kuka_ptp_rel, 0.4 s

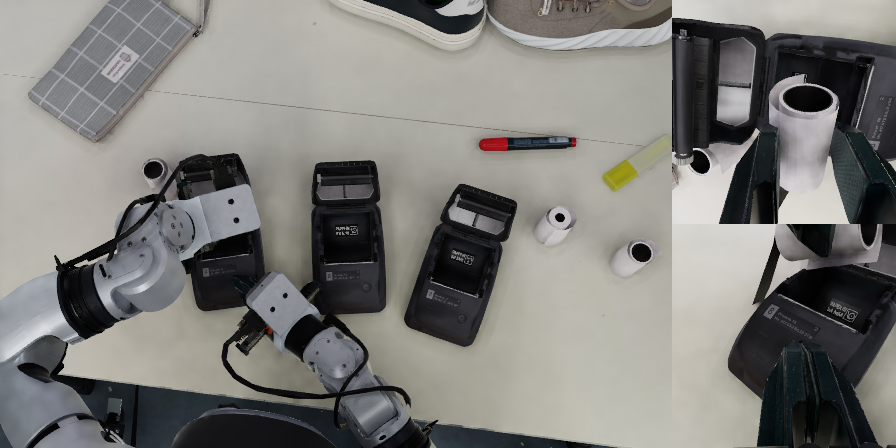R joints -13 -6 37 -13 6 30 13, 262 104 43, 52 81 -27, 84 -54 0, 0. L joints -59 58 -45 -25 -8 83 -54, 313 147 89, 39 -13 -91, -86 -41 -31, 26. Camera 55 -44 915, 32 5 -95, 14 -99 0

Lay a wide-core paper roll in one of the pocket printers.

R: PTP_REL {A1 -0.07, A2 -0.05, A3 -0.04, A4 -0.02, A5 0.06, A6 0.04, A7 0.11}
L: PTP_REL {A1 -7.35, A2 -4.70, A3 -9.10, A4 5.39, A5 1.48, A6 1.29, A7 -1.56}
L: GRIP(0.0)
